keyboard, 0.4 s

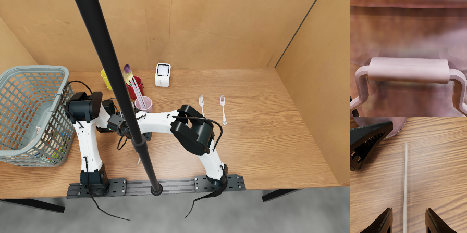R -141 768 414, 9 88 47, 99 -2 -16, 30. L -171 817 564, 92 14 36, 37 -2 -93, 88. Camera 852, 1 84 55, 100 -1 0

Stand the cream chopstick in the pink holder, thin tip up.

L> x6
